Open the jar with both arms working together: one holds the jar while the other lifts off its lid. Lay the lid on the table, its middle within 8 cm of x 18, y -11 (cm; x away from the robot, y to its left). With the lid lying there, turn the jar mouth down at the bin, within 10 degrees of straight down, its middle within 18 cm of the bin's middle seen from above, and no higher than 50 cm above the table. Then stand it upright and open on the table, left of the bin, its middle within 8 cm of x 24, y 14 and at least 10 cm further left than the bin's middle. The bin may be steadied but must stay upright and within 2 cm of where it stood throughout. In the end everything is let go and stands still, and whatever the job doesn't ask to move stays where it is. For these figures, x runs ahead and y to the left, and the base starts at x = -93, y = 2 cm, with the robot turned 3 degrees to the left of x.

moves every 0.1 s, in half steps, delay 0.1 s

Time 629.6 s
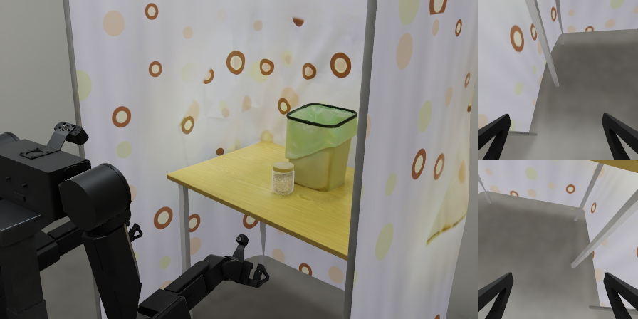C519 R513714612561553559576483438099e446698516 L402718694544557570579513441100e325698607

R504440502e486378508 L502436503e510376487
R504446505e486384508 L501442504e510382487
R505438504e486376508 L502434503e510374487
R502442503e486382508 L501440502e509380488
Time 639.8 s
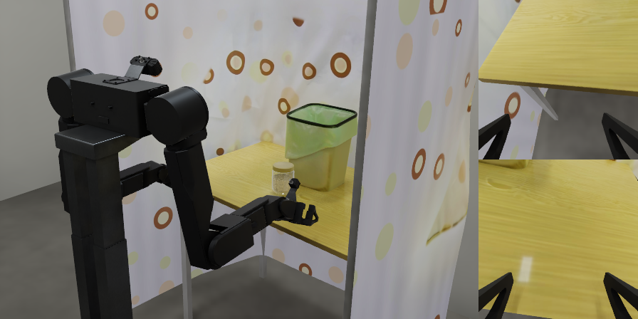C519 R555688659560553560577483438099e486665563 L445691741544555571579513441100e368665652

B520497500
B520497500
B520497500
B520497500
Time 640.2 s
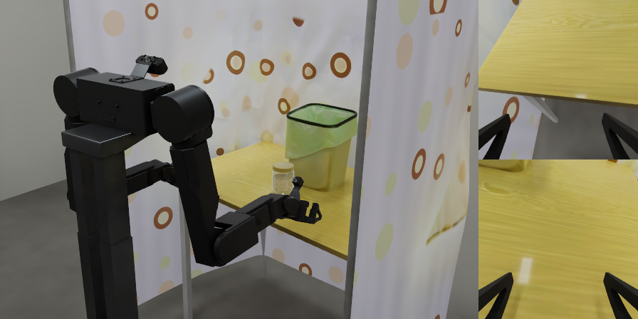C519 R558688662560553560577483438099e489665567 L448691744544555571579513441100e371665655

B520497500
B520497500
B520497500
B520497500
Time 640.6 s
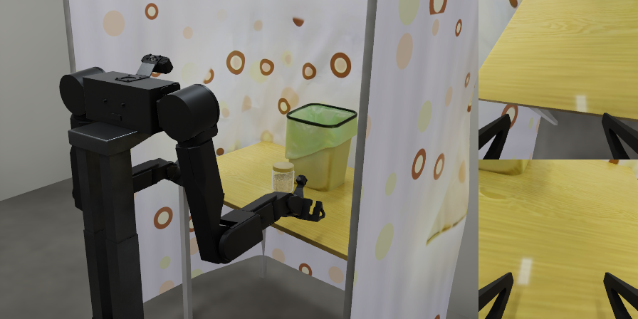C519 R562688666560553560577483438099e493665570 L451691748544555571579513441100e375665659

B520497500
B520497500
B520497500
B520497500
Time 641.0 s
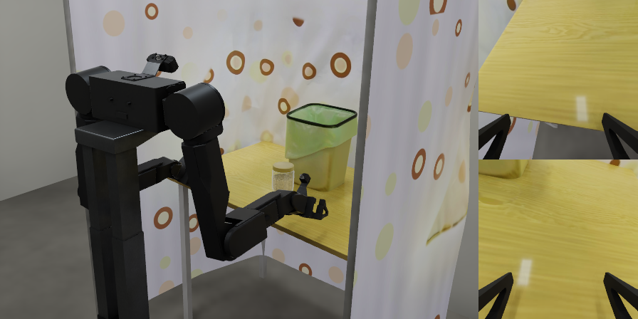C519 R565688669560553560576483438099e496665574 L454691751544555571579513441100e378665662

B520497500
B520497500
B520497500
B520496500
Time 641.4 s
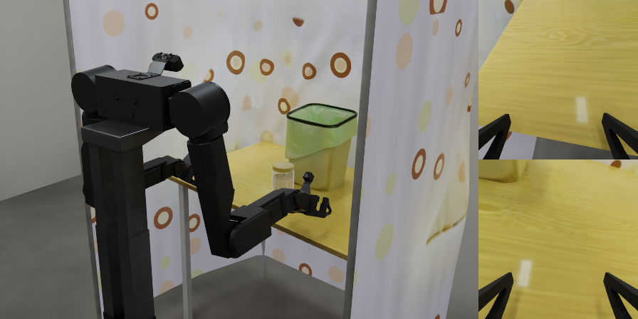C519 R568688673560553560576483438099e499665577 L458691755544555571579513441100e381665666

B521496500
B521496500
B521497500
B520497500
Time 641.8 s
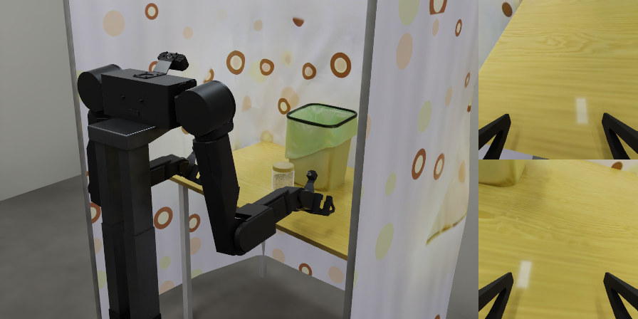C519 R572688676560553560576483438099e503665581 L461691758544555571579513441100e385665669

B520497500
B520497500
B520497500
B520497500
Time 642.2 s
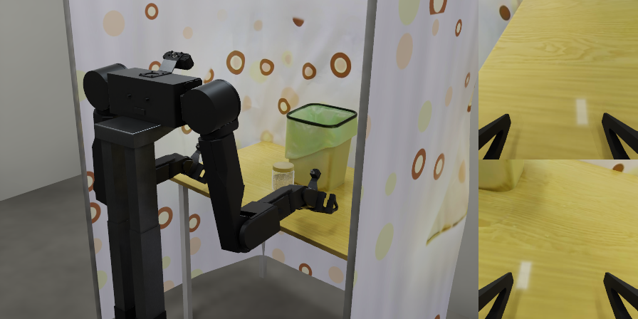C519 R575688680560553560576483438099e506665584 L464691762544555571579513441100e388665673

B520497500
B520497500
B520497500
B520497500
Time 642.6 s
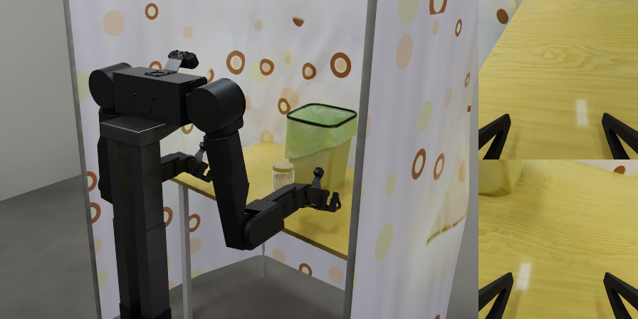C519 R578688684560553560576483438099e509665588 L468691766544555571579513441100e391665677

B520497500
B520497500
B515497500
B510498500
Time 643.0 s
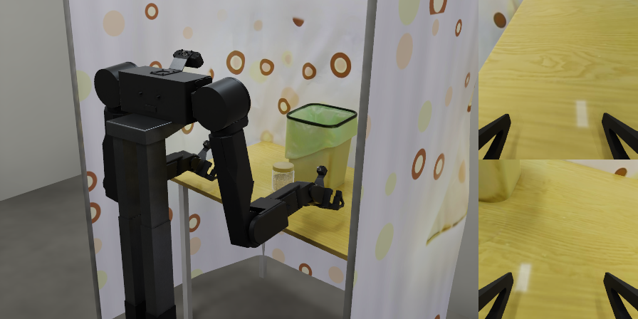C519 R581688687560553560576483438099e512665591 L471691769544555571579513441100e394665680

B506498500
hold
hold
hold
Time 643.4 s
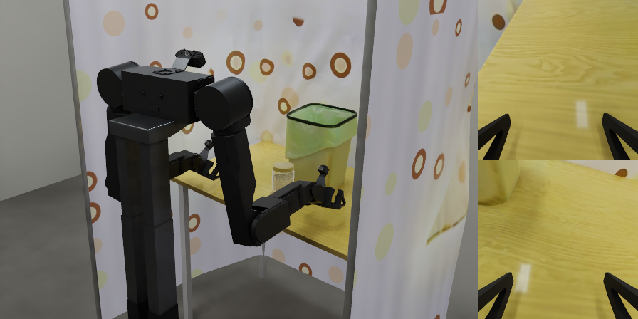C519 R583688688560553560576483438099e514665593 L472691770544555571579513441100e396665681

hold
R495494504500498500500 L504496495502504499500
R492492506501494502500 L508494491503506498500
R484480515500486503500 L518490484505514494500
R477470520501480504500 L526488475507522492500
R475450524501474502500 L531490464506528491500
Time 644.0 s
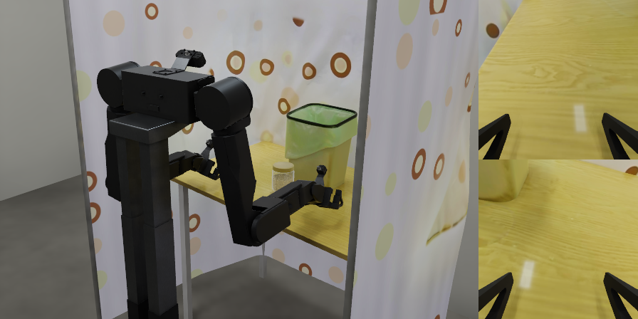C519 R580688690555555563581485443099e514664593 L476690769551551569575512435100e395665682

R470442530500468503500 L529486465509530488500
R468436537501466502500 L531482464510532487500
R469432539503466500500 L534484462508534487500
R465436537500466503500 L532488463506532488500
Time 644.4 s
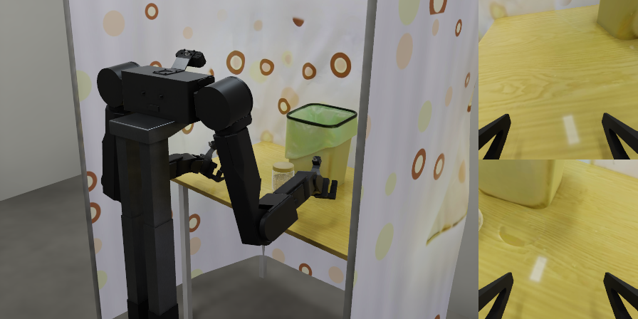C519 R572681695537559572592490461099e520662591 L485687761570541558560509421100e391664683

R465438537498466501500 L532490466506532488500
R465436539500466500500 L533492465503532488500
R465440537498466501500 L531492469503532488500
R464442535496466501500 L536484475504532485500
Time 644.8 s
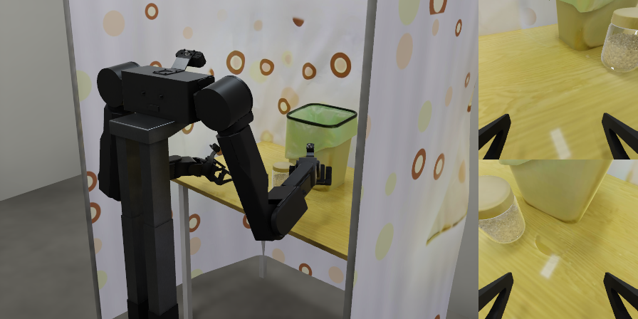C519 R564672702516561577599494484099e528659594 L492685751586531540541506409100e389662687

R465444534496466501500 L537484477502532486500
R464446535496466501500 L536490475500532487500
R465452534494466499500 L538490474499532488500
R466462538493468500500 L542492476497530490500
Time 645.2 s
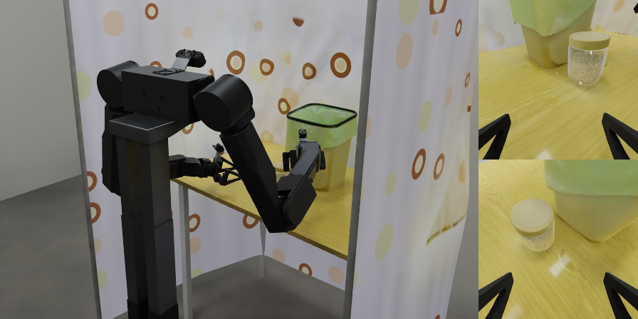C519 R555662709495563577600497509099e537655601 L501682743596519518518503402100e391660695

R469470539493472500500 L542492479497528490500
R479482528496480501500 L529496488497518492500
R483496523496486501500 L525500496498512497500
R483506520496490501500 L525502493498510497500
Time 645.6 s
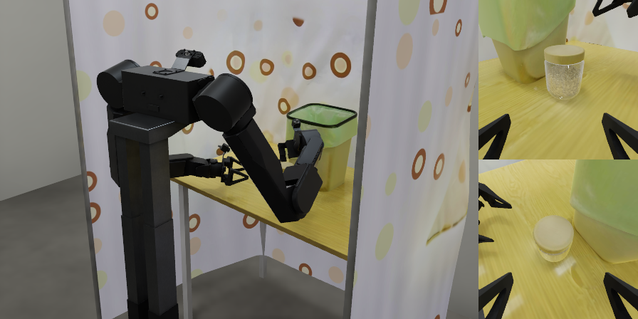C519 R550656715482566573597498525099e543650609 L509680739599512501501500400100e396658702

R483502523497490502500 L528498494500508497500
R481498522498492501500 L528496491500508497500
R483496520498492501500 L524496489499508498500
R484498515498494501500 L519498496
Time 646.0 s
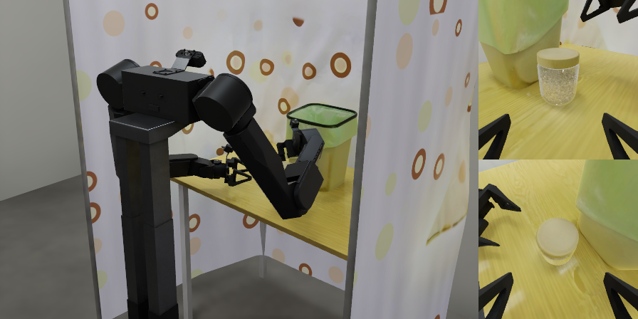C519 R548657718478567571595499530099e544649612 L513680737599509496496499400100e400657705

R488500514 L518496497502502499500
R486502515 L519498496
R486506515 L522498496
R488504514 L519496498
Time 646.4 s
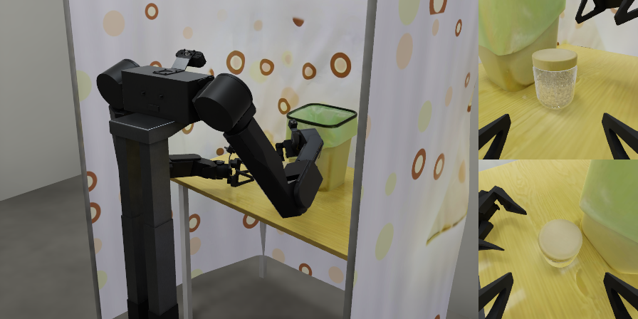C519 R547658720477567570595500531099e544649613 L516681736599509494494499400100e402657706

R491500512 L512496499
R492496509 L507496500
R493494508 L506496501
R492496506 L506496501
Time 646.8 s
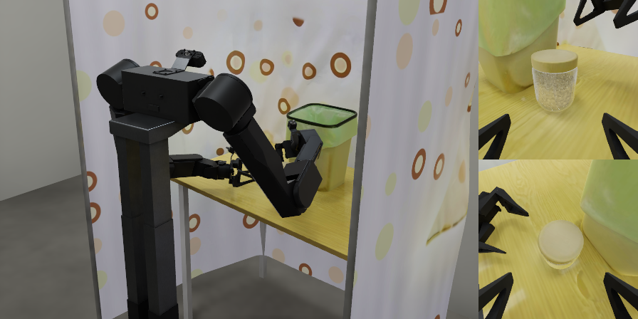C519 R546659721477567570595500531099e544649614 L517681736599509494494499400100e403657706

R492496506 L504494499
R492496506 L504494499
R495496506 L504494499
R498496504 L504494499
L503496500
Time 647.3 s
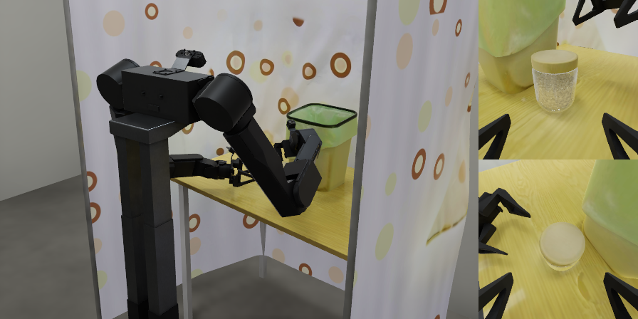C519 R546659721477567570595500532099e544649615 L517681736599509494494500400100e404657706

hold
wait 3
R499504506 L510500500
R498510511 L520502500
R498522527 L547504499
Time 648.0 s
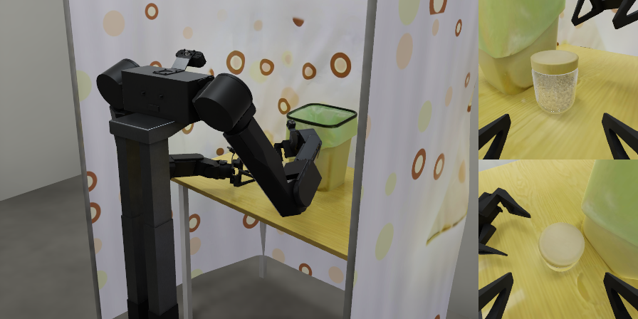C519 R546659722477567570595500532099e544649616 L518681736599509494494500400100e406656707

R496530538 L566508498
R496522528 L549506498
R494526525 L545508496
R495528526 L541516501
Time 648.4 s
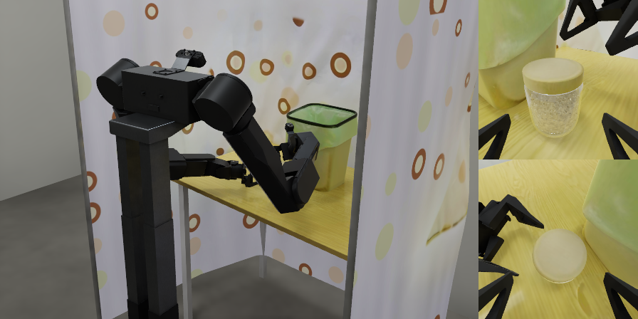C519 R545664728477567570595499532099e543648620 L529681736599508493493500400100e415655708

R492526526 L544512502
R490522523 L544502495
R496518518 L532508499
R496516515 L524512499
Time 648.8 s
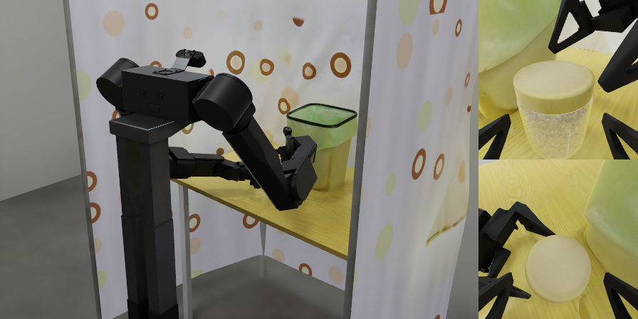C519 R544669733477567570595499532099e542648624 L537682736599508494494500400100e423654710

R495512514 L520508500
R496508511 L517504500
R496506508 L513504500
R498506507 L512504499
